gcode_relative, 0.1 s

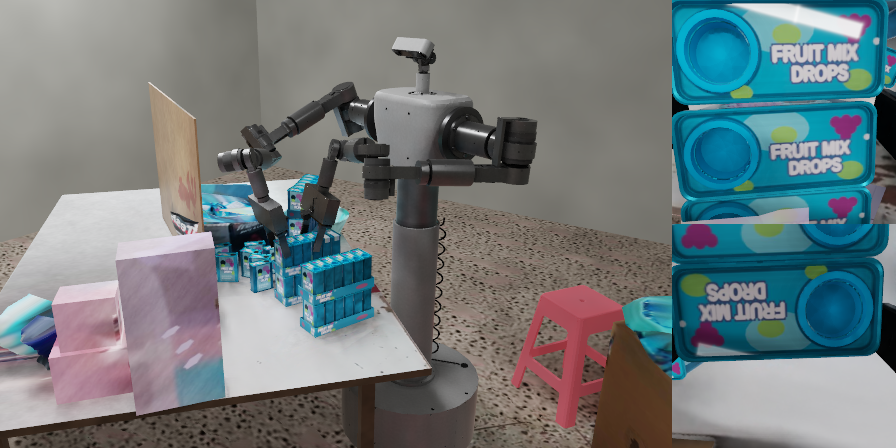R 478 -102 187, -27 2 -96, 9 100 0, 94. L 371 -95 188, 24 -9 -97, -10 -99 6, 94. Camera 1334 1479 922, -53 -78 -34, -83 56 0

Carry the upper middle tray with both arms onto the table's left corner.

T1 G91 G1 X-0.1 Y0.0 Z-3.0 A0.0 B0.0 C0.0 S93.2
T2 G91 G1 X0.2 Y0.3 Z-4.0
